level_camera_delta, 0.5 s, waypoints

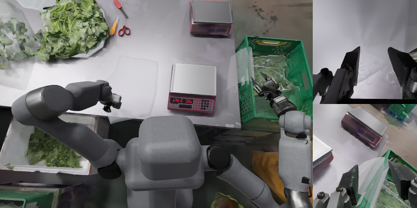R 521 767 422, -11 39 91, 75 -57 34, 44. L -281 1053 336, -6 100 1, -24 -1 -97, 39. Camera 1075, 1 94 33, 100 -1 0

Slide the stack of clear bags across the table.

R500500500500500500501 L493505503501503500501
